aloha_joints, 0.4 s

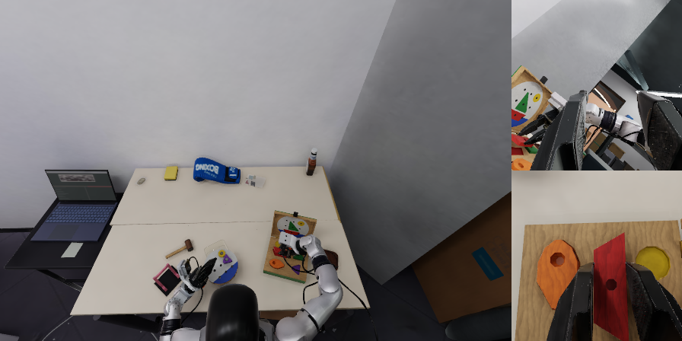R joints -74 -66 82 31 55 3 61, 341 -165 81, 18 64 -75, 96 -29 -2, 23. L joints 0 24 9 -12 -83 35 -56, 242 104 213, 44 -68 59, -76 7 64, 36. Camera -62 -44 1023, 69 -2 -73, -3 -100 0
[-0.006, 0.410, 0.156, -0.214, -1.453, 0.616, -0.979, 0.44, -1.299, -1.152, 1.432, 0.540, 0.957, 0.053, 1.059, 0.28]

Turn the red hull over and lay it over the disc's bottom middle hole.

[-0.025, 0.405, 0.150, -0.215, -1.455, 0.615, -0.957, 0.44, -1.253, -1.247, 1.341, 0.320, 1.208, 0.118, 0.996, 0.00]
